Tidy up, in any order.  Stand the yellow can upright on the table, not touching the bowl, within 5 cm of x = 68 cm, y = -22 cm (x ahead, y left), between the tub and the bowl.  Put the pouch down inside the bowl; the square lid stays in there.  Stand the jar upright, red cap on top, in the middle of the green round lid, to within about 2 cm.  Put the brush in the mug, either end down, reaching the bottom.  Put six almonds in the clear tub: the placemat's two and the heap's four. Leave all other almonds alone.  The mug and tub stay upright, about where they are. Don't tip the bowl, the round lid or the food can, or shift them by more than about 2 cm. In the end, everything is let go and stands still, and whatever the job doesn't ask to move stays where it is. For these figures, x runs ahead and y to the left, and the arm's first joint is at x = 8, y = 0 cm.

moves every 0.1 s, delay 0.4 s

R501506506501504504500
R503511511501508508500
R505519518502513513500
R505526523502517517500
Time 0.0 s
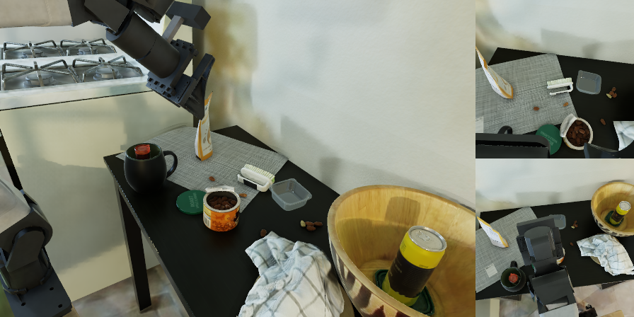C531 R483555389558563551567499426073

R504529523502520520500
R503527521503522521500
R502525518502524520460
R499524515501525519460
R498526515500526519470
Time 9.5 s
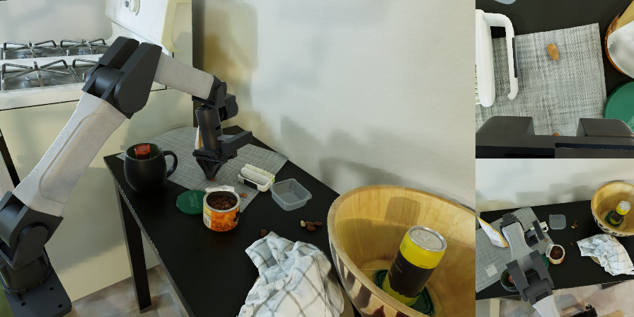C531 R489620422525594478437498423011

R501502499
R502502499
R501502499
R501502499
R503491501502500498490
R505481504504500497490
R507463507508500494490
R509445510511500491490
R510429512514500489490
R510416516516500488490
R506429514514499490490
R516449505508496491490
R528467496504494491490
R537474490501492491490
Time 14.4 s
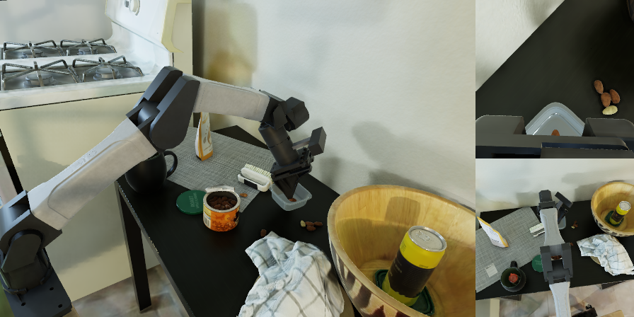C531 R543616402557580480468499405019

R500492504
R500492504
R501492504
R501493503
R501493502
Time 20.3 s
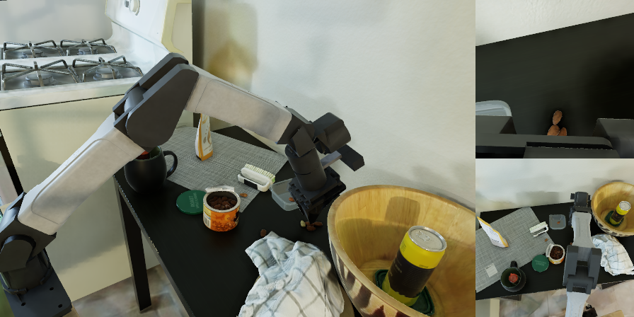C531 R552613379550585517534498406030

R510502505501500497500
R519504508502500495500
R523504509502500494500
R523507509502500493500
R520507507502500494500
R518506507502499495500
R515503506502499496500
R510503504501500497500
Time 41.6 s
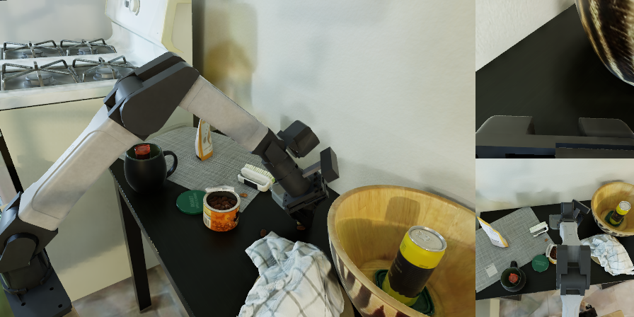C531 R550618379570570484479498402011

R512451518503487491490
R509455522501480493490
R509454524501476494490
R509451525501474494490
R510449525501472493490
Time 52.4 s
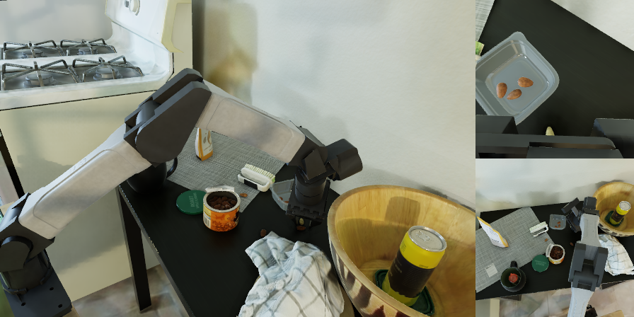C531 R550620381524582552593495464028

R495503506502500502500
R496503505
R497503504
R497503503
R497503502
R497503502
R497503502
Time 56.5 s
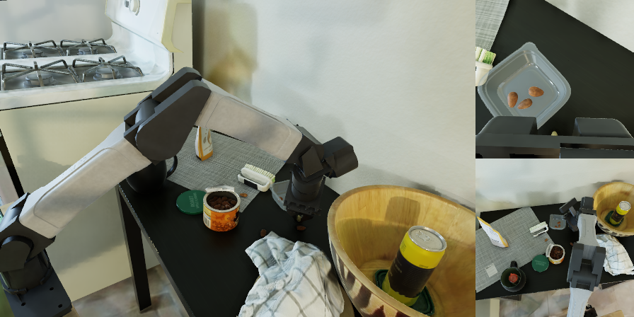C531 R548618386522580556594498466008

R506456524504502492493
R504461531505502493493
R506463532505503493493
R511467524505504494493
R514481510503505496493
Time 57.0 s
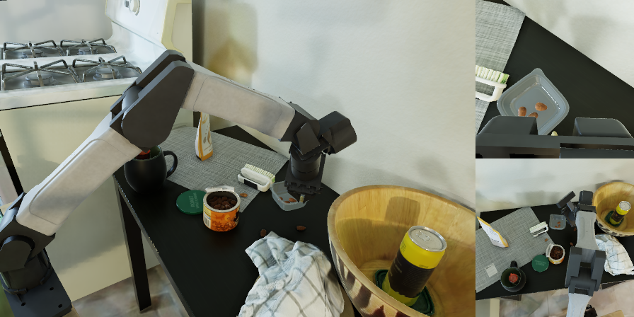C531 R547608393525576560595494468008

R516494498501505497493
R514506489499506499493
R513508487498505500493
R514504485498505499493
R515499484498505498493
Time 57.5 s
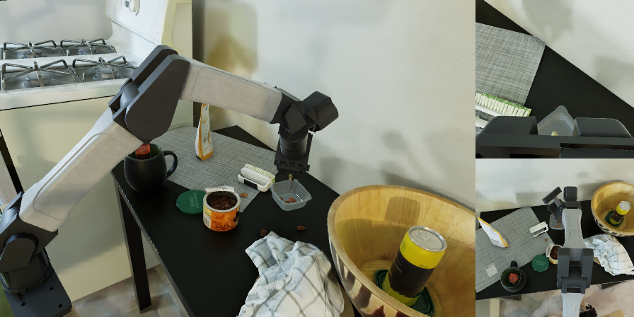C531 R544605407524573564595496470008

R516492485498504496493
R517489485499504496493
R517490485499504496493
R517492485498504496493
R516493486498504496493
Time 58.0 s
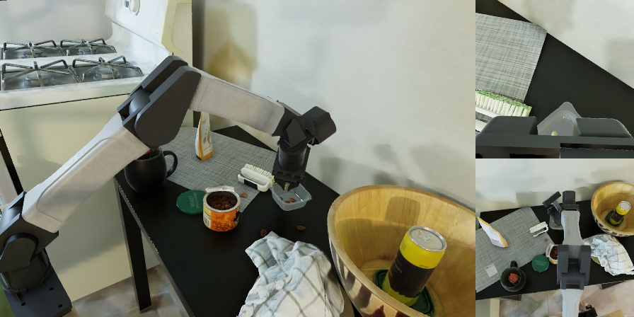C531 R543613406520576562595501469008

R517491486499504496493
R518487485499504495493
R518485486499504495493
R518483486499504494514
R518483486499504494514
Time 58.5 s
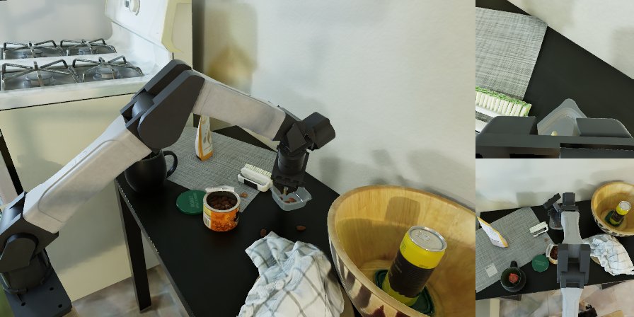C531 R542617406518577561595502469008

R519483486499504494513
R519483485499504494500
R517484488499503494500
R515485490499503495500
R510487493500502496500
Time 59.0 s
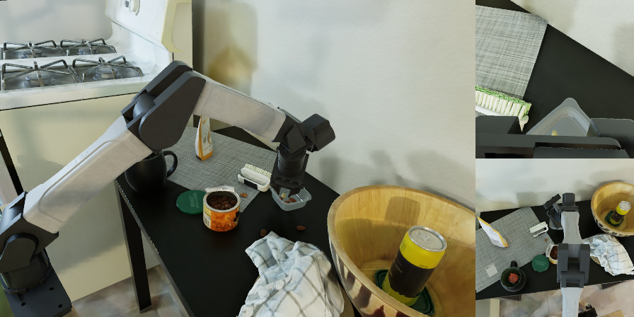C531 R542617406518577561595503469022

R505489498
R500492501
R499492502
R499492502
R499493502
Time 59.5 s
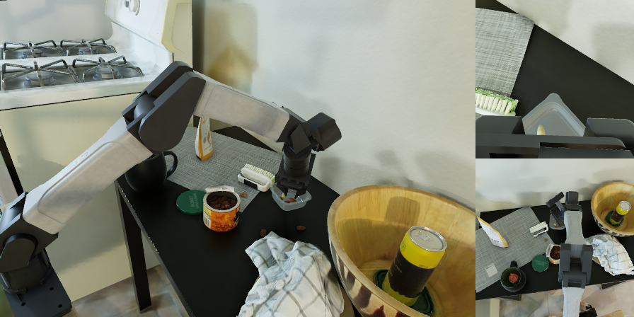C531 R546615403523577559594499465021

R499495501
hold
R498503500
R498504500
R498504500
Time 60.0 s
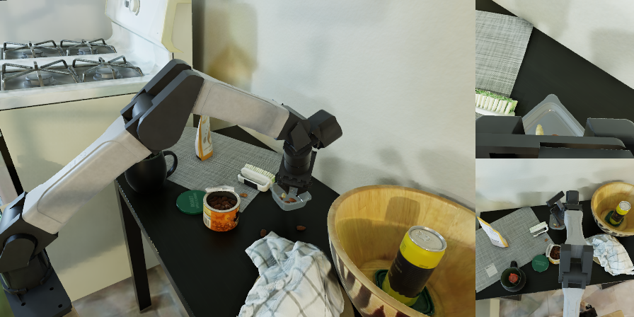C531 R547612403524576560594497465021

R498504500
R498504500
R498504500
R499503500
R499503500
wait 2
R501486501501500498500
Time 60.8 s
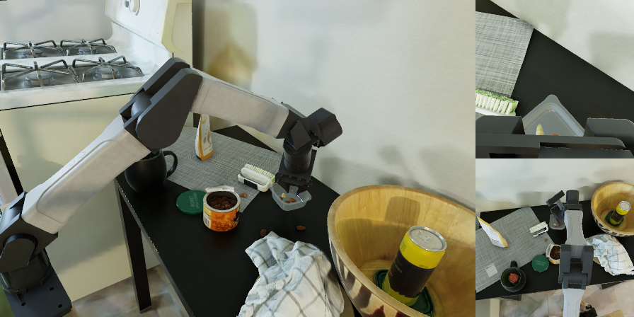C531 R546612403524576560594497466021

R504470502503500495500
R505456498503503493509
R506443494504507492509
R505453486501514496506
R505469479498521501500
R504490470496526506500
R501504463495530509500
R499507460495531510500
R500500461495532508500
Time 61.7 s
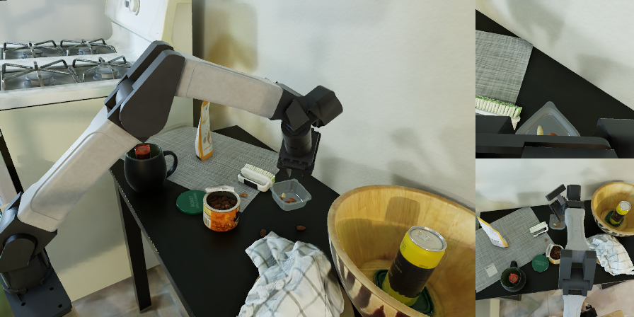C531 R547597402534572560591492459031

R502492463496532505500
R501488464496532504500
R500490465497532504500
R500493466497533504500
R498506470496527506500
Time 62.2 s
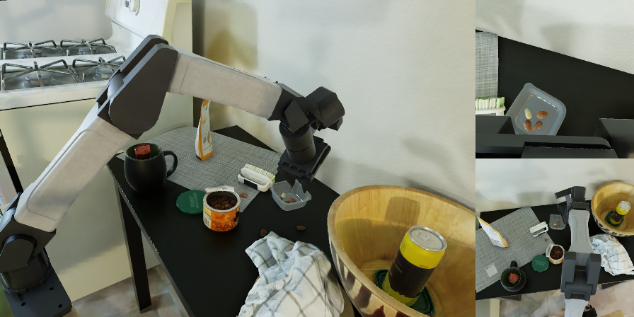C531 R547601389542580543573498432031

R496516473495522507500
R494523480496514508500
R493529485496509508500
R493531489496506508500
R493533492496504508500
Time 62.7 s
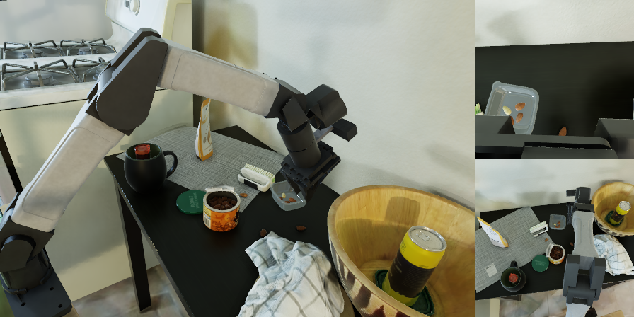C531 R546599379549583526548498412031

R494533492496504508500
R494528493496503507500
R495525493497503506500
R495524493497503506500
R495525493497503506500
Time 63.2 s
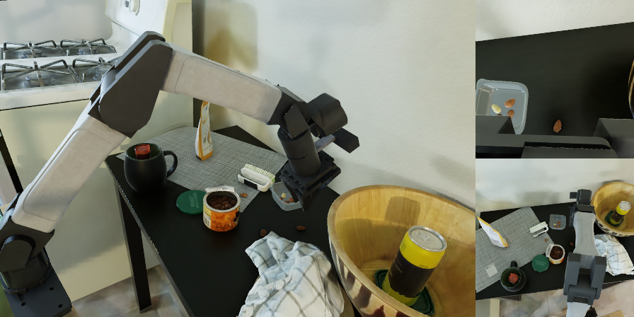C531 R545604377547586522544499410031

R495527493496503506500
R495526493497503506500
R496522494497503505500
R496518494497503504500
R497516494497503504500
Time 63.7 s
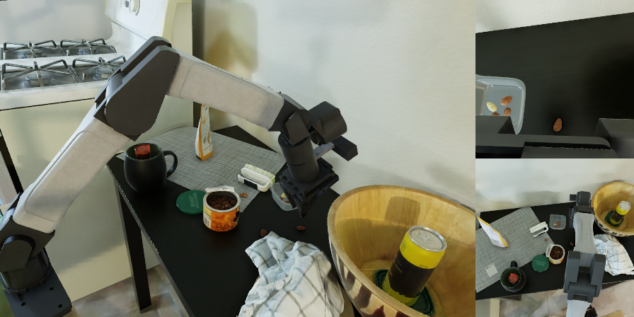C531 R545608377544587521543499410031

R497516494497503504500
R497516494498503504500
R497514495498502504500
R498508496499502502500
R500502497
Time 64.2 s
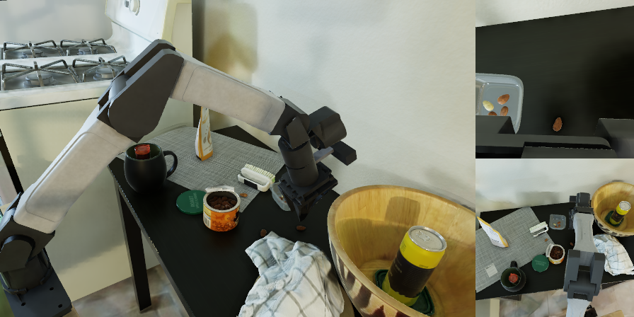C531 R544610376543588519543499410031

R501498499
R501497500
R501498501
R501497501
R501497501
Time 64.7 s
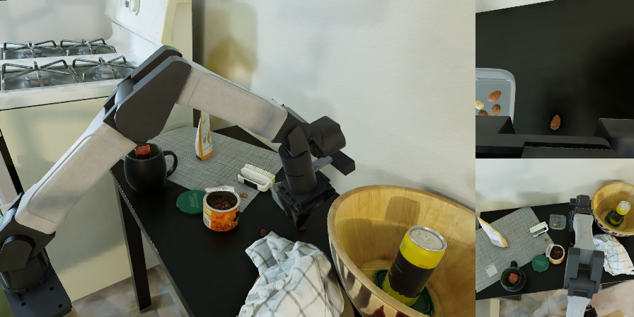C531 R543614375541590517541499409031

R501498501
R501498501
R501498501
R501498501
R509501504
R516503507501499497500
R520505509501499497500
R516511507
R511515505
R506515504
R505513503500499501500
R505511504
R506509504500499500500
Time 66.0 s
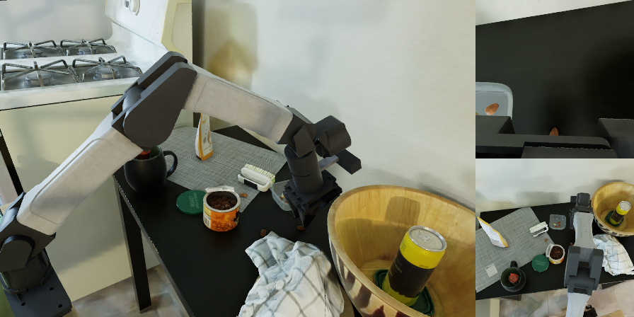C531 R548615376543589517541498409031

R504509503
R504511503500499501500
R503509503
R503509503
R503506502
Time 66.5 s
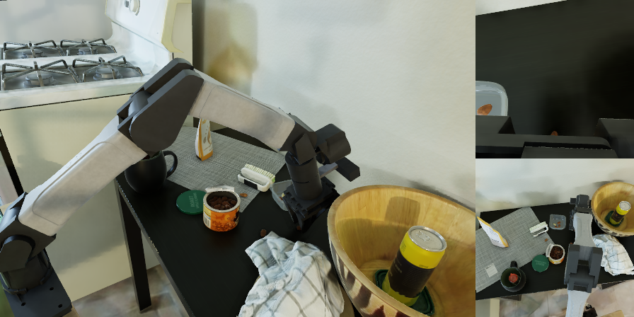C531 R548619376541590517541499409031

R503504502
R503504503
R503504502
R503504502
R502503501
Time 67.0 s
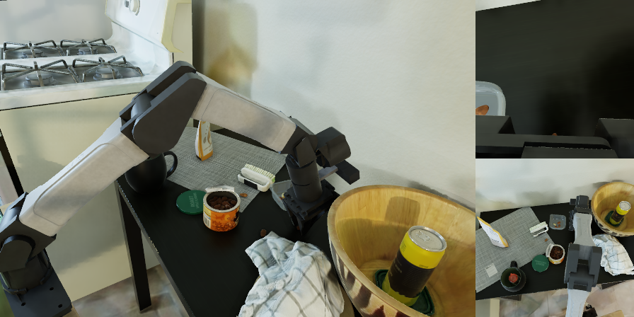C531 R548620376540590517541499409031

R501503501
R500503501
R500503501
R500503501
R500503501
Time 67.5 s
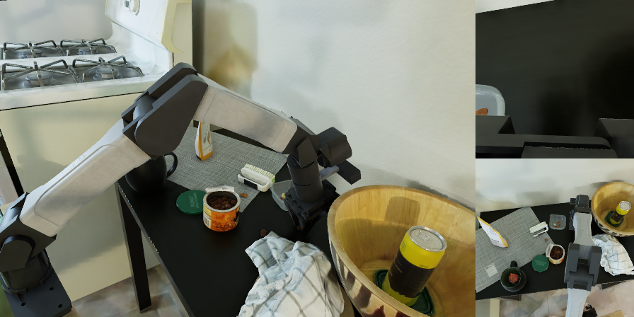C531 R548620377540590517541499409031

R500503501
R500503500
R500503500
R500502500
R500502501
R500502500500500500469
R500502500500500500469
R498503500499500501483
R496503499499500502490
R496502498499501502490
R496502497499501502490
R496502498
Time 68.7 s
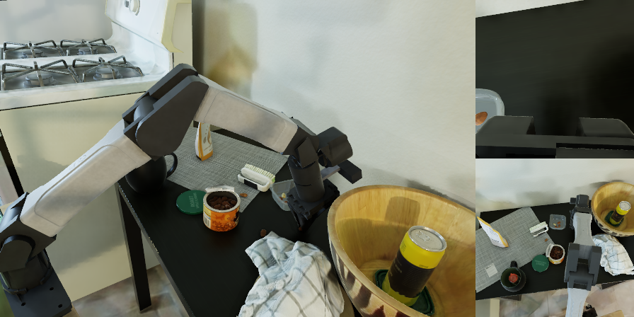C531 R550620377542589517541498409010

R496502498
R496502499
R496502499
R496502499
R496502498
R496502498
R496502499
R496502499
R496502499
R497502498
R497502499
R497502499
R499491500501500499490
R502480501501500497490
R505462502503500493490
R508443503504500489490
R510427504505500486490
R514428506506500485490
R522416508507500480490
R521428508507500482490
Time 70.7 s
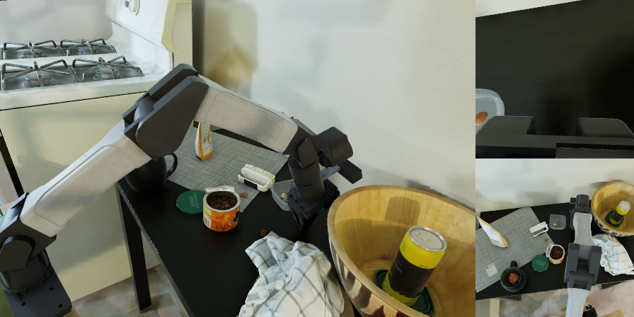C531 R548620376540590517541498409010

R515440522507494483490
R510450536507487484490
R508455539506486484490
R506455550507481483490
R506455555508478483490
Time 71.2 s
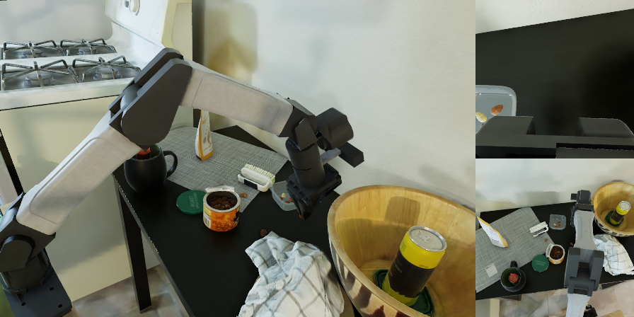C531 R548609377545587518541498409010

R510453549509480482490
R511457549509479483490
R512461550509478483490
R514462540508483484490
R516474531507488487490
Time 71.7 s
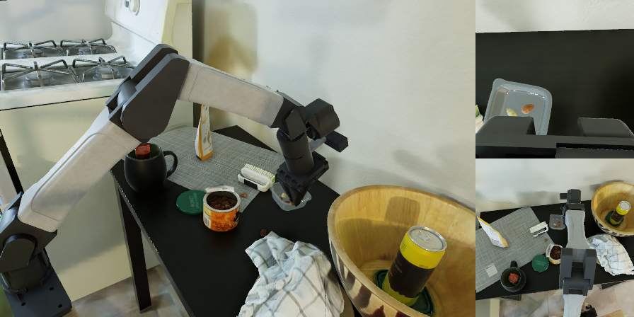C531 R544609390542587528557499418010

R516487521505493490490
R517494515504496492490
R517490513505497491490
R518485514505497491490
R519480514506497490490
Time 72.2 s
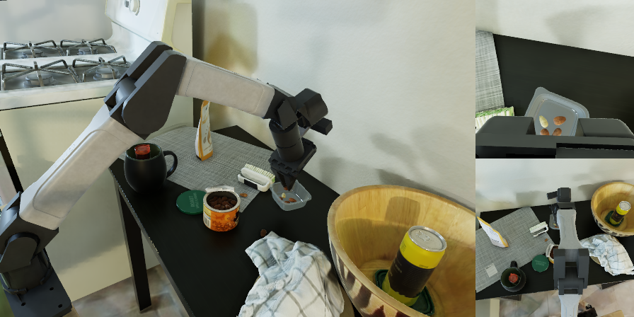C531 R542609400539585537570499428010

R519481514506497490490
R519481514506497490490
R519481514506497490490
R519481514506497490490
R519481514505497490490
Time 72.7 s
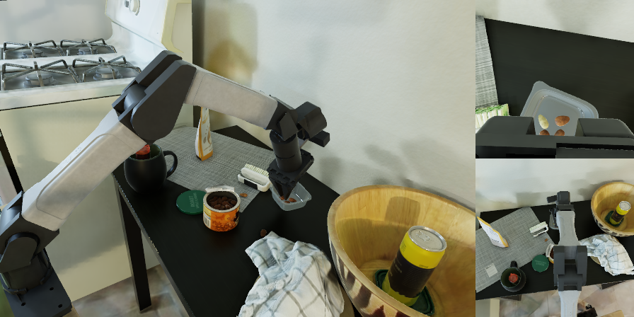C531 R541616399535587535570501429010

R519483514505498490490
R519482514505498490490
R518482513505498490490
R518482513505498490514
R518482513505498490511
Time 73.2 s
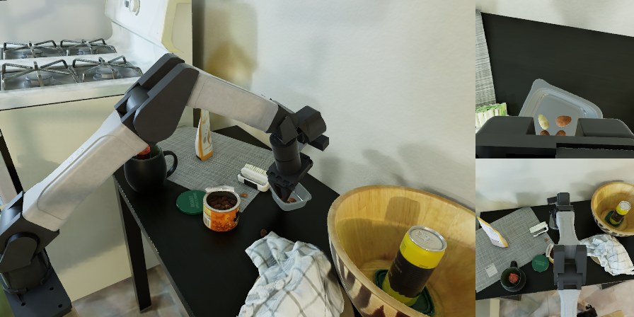C531 R541617399534587535570501429010

R518482513505498490511
R518481513505498490500
R517480512505498491500
R514482510504498492500
R510484508503498494500
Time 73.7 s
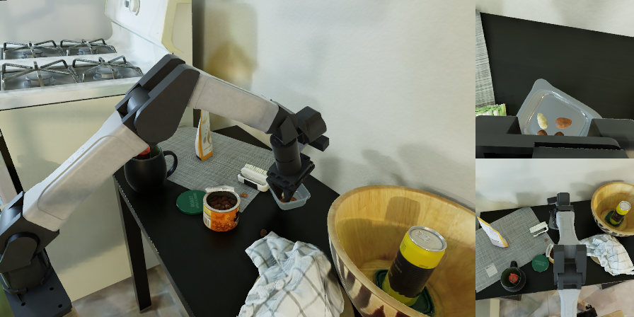C531 R541618400534587535570501429021

R506488506502499496500
R503490503
R501492501
R500494500
R499494500
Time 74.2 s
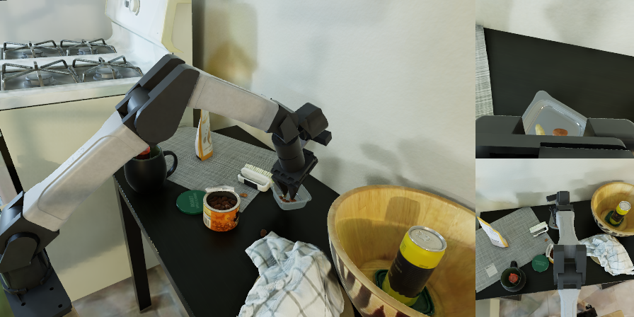C531 R545615402539584538571498430021

R500495499
R500495499
R499495500
R499495499
R499495499
R499496499
hold
R498502499
R498504499
R498504499
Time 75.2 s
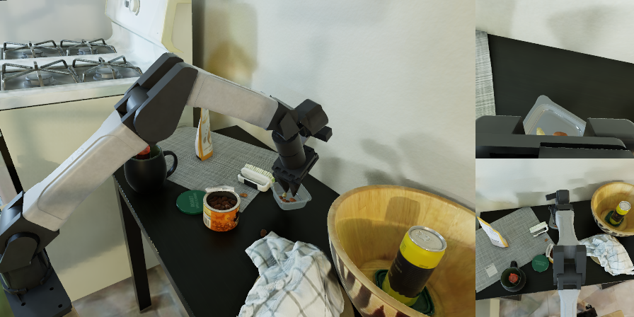C531 R545613403541583539572497430021

R500488500501500498500
R502472501503500495500
R505450495505503491540
R508433489507506488540
R512428476508512486539
R516431466508517486518
R520442453507521487505
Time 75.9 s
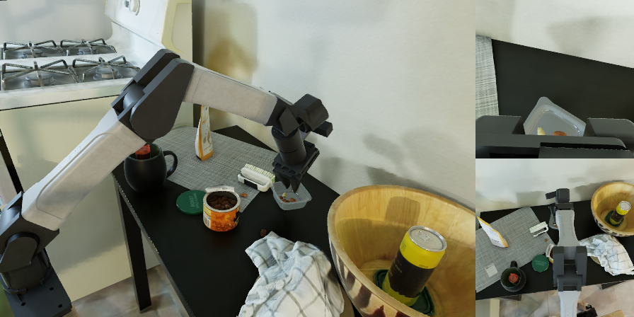C531 R545607403543581540572496430033

R522451446507522489500
R521467447506521490500
R519477452505520491500
R517485458505518491500
R517492459505517491500
